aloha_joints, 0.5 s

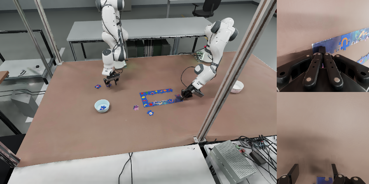R joints -1 5 -9 -162 6 166 -38, 351 -591 34, -1 0 -100, 38 -93 -1, 63. L joints -20 56 -22 -87 -29 157 -6, 587 7 16, 1 -57 -82, 1 -82 57, 0. Camera 1492 -486 987, -73 9 -68, 12 99 0
[-0.352, 0.975, -0.384, -1.519, -0.508, 2.739, -0.098, 0.00, -0.015, 0.089, -0.152, -2.832, 0.112, 2.900, -0.655, 0.72]

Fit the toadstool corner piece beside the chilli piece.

[-0.357, 0.988, -0.379, -1.506, -0.504, 2.735, -0.102, 0.00, -0.166, 0.070, -0.232, -2.846, 0.102, 2.902, -1.158, 0.77]
